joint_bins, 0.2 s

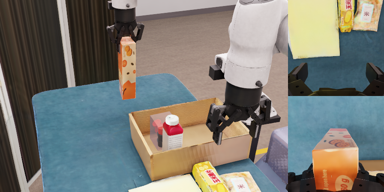R joints -6 -15 -6 -132 -2 117 34, 456 -347 321, 0 0 -100, -100 -2 0, 42. L joints -1 -41 1 -153 0 112 44, 330 249 320, 0 -1 -100, -100 -1 0, 85. Camera 704 811 810, -23 -83 -51, -96 26 0

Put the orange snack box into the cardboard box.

130 112 132 117 128 123 134 7 128 128 128 128 128 128 128 255
